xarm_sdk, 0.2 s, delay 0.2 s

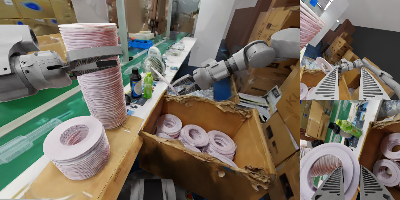R 421 -111 218, 28 72 -63, 4 -67 -75, 51. L 215 123 440, 53 -85 3, -67 -39 63, 65. Base. Camera -113 25 543, 81 -1 -59, 0 -100 2
right.set_servo_cartesian([421.4, -111.3, 217.7, -130.3, -12.2, -10.9])
right.set_gripper_position(359)
left.set_servo_cartesian([215.1, 122.7, 440.2, 87.6, -50.8, 33.7])
left.set_gripper_position(459)
base.move(0.0, 0.0, 0.0)

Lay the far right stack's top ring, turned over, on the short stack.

right.set_servo_cartesian([403.0, -61.0, 295.0, -118.8, -14.7, -8.2])
right.set_gripper_position(283)
left.set_servo_cartesian([231.9, 102.2, 486.8, 76.8, -41.9, 43.9])
left.set_gripper_position(468)
base.move(-0.1, 0.0, 0.0)
